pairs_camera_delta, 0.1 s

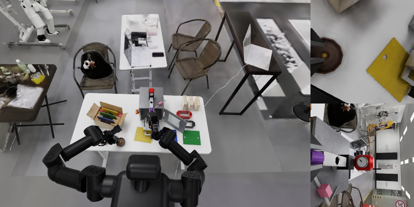R -29 57 1301, -15 -72 68, 99 -11 10, 24. L -307 297 1367, 31 32 89, 55 71 -44, 19. Camera 1380, 2 -55 -83

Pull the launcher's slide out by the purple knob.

R: position x=+0 y=+0 z=+0 grip=-12 | L: position x=+4 y=+7 z=+6 rotation rx=-0.4 ry=-0.9 rz=-1.2 grip=+1
